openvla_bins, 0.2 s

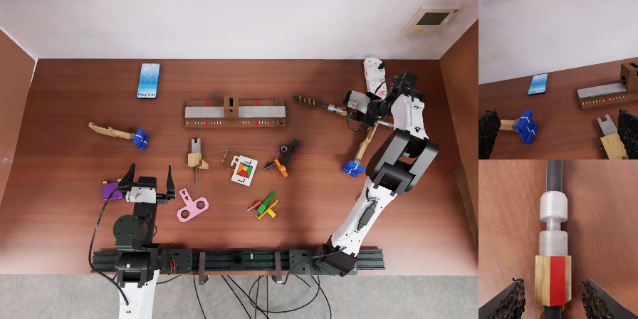R 403 -174 969, -38 -10 92, 30 -95 2, 39. L -238 27 731, 3 -93 37, 98 9 16, 88. Camera 903, 0 -31 -95

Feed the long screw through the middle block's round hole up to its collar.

128 128 128 128 128 128 111 128 128 128 128 128 128 255
